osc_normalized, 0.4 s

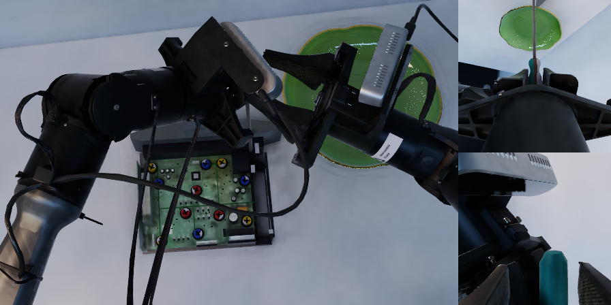R 377 -49 344, 50 85 18, 86 -51 -1, 42. L 392 -30 291, 30 -66 -69, 89 45 -5, 19. Camera 95 30 960, 31 -5 -95, -14 -99 0

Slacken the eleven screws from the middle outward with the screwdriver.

[-0.123, -0.128, -0.214, -0.194, 0.051, 0.008, 0.49, -0.011, 0.039, 0.010, 0.016, 0.011, 0.059, 1.00]
